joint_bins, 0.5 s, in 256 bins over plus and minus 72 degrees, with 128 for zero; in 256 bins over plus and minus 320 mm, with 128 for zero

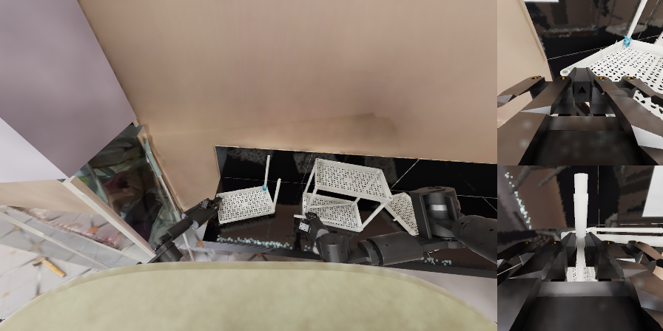R joints -41 73 -13 -104 -5 94 24, 499 -273 103, 78 -11 -62, 59 -19 78, 10. L joints -82 -90 124 -83 25 11 -21, 612 154 73, 79 -46 -41, -51 -86 -1, 0. Torso joints 198. Base. Camera 117 1 820, 71 0 -71, 0 -100 0

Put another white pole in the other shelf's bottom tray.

140 102 121 138 138 91 109 0 128 128 128 128 128 128 128 0 128 128 128 128
